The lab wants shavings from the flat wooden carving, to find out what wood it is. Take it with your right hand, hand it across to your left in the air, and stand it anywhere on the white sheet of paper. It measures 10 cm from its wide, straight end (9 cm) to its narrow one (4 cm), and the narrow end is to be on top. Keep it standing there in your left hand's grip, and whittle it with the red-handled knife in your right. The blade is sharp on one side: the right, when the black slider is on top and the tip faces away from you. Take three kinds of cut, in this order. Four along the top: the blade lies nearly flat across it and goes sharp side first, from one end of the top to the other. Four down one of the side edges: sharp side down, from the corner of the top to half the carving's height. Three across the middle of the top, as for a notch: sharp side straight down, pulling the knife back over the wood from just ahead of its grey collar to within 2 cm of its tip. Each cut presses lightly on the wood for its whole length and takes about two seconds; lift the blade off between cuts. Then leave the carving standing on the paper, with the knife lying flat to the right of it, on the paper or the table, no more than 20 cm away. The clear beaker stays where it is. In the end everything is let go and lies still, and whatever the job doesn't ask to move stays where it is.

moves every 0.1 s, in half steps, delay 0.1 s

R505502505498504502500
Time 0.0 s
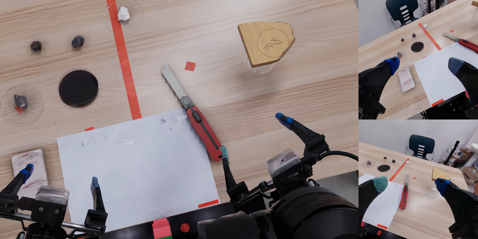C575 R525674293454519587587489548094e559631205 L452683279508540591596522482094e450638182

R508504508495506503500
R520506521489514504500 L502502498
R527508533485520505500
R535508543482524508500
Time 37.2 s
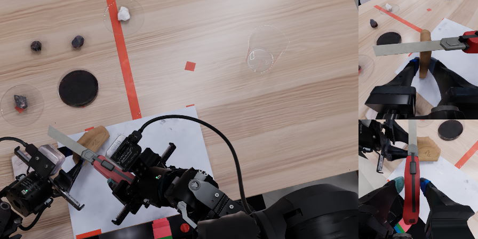C575 R468704279434571524555524580029e547661235 L453716293557547567576500435016e422653220

R514510509 L501508496
R514508509 L501508496
R512508509 L501508496
R512508509 L501508496
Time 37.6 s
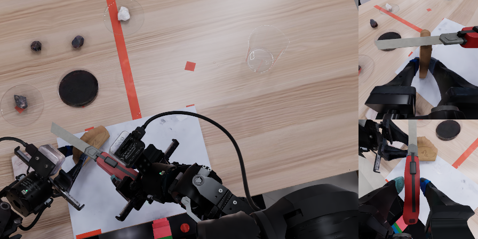C575 R469705280434571524554524581029e548661236 L453716293557547567576500435016e422653220

R512508509 L499508496
R512508509 L501508496
R512508509 L501508496
R512508509 L499508496
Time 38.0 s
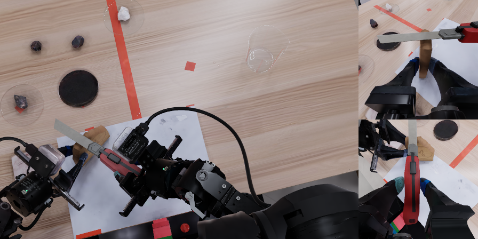C575 R471705282434571524554523581029e549661236 L453716293557547567576500435016e422653220

R512508509 L501508496
R512508509 L501508496
R512508509 L499508496
R509490506 L499508496
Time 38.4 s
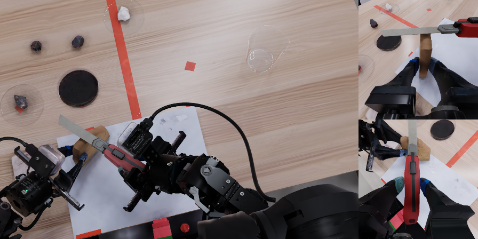C575 R473705284434571525555523580029e549661237 L453716293557547567576500435016e422653220

R505472503 L501508496
R502476502 L501508496
R498488502 L499508496
L499508496
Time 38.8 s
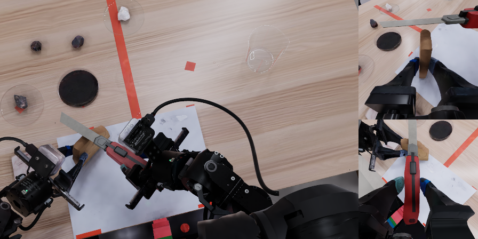C575 R474702284435572524555523581029e550661238 L453716293557547567576500435016e422653220

L499508496
L501508496
L501508496
L501508496
L501508496
L501508496
L501508496
L501508496
L499508496
L499508496
R498500500496502501490 L501508496
R498498500493504503490 L501508496
R500496500486506509490 L499508496
R497496497478508514490 L501508496
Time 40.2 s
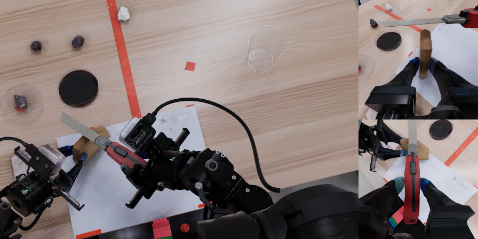C575 R474702284434572522556527579029e550661238 L453716293557547567576500435016e422653220

R499496496472510516490 L501508496
R497496493467510519490 L501508496
R497494497467512519490 L499508496
R497496495467512517490 L499508496
